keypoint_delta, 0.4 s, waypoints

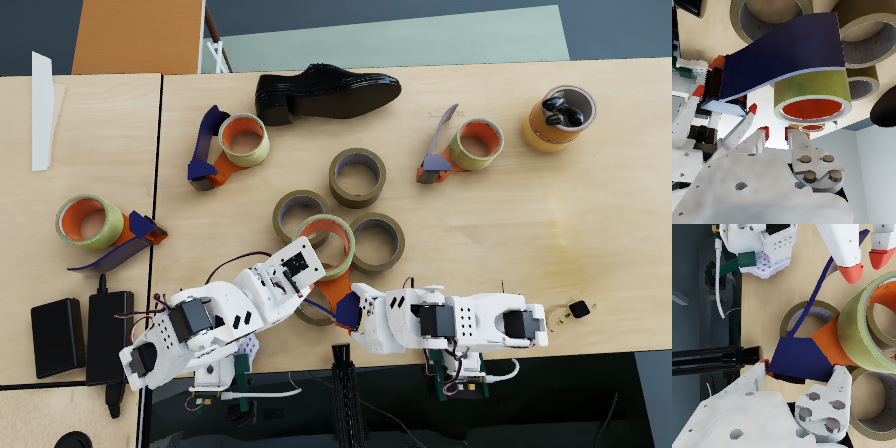R 34 551 15, -48 88 -1, -3 -1 100, 53. L -39 499 67, 63 70 33, -48 2 88, 14. Camera 696, 2 96 26, 100 -2 0

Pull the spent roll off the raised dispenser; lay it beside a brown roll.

R501493496498499537499499455 L500500499503500494498500502
